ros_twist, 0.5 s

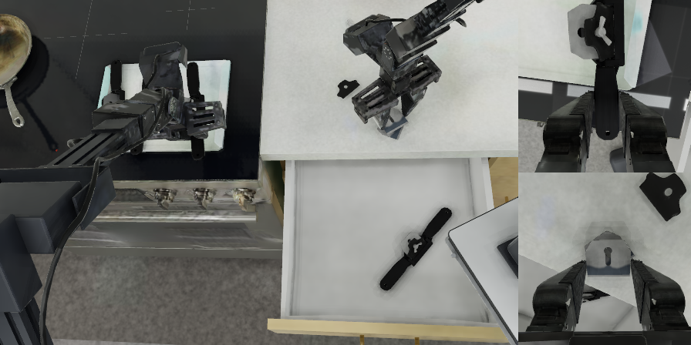R 325 -274 32, -1 0 -100, 6 -100 0, 44. L 452 60 70, 26 -9 -96, -33 -94 0, 24. Camera 2 3 850, 39 -2 -92, -42 -90 -16

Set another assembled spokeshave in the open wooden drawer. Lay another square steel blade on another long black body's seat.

right_twist: {linear: {x: 0.000, y: -0.002, z: 0.001}, angular: {x: 0.00, y: 0.01, z: -0.01}}
right_gripper: {position: 0.040}
left_twist: {linear: {x: -0.058, y: 0.000, z: 0.000}, angular: {x: 0.00, y: 0.00, z: -0.07}}
left_gripper: {position: 0.012}
